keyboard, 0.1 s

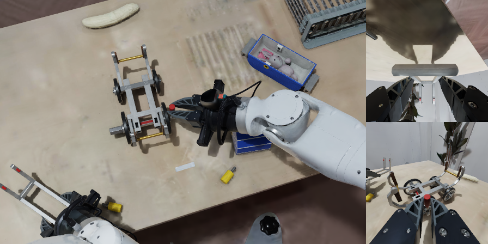R -14 919 383, -87 43 24, 27 0 96, 12. L -269 949 175, -64 65 42, -55 0 -84, 52. Camera 1003, 0 93 36, 100 0 0

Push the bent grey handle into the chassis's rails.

R> f1 w1 x12 L> x15
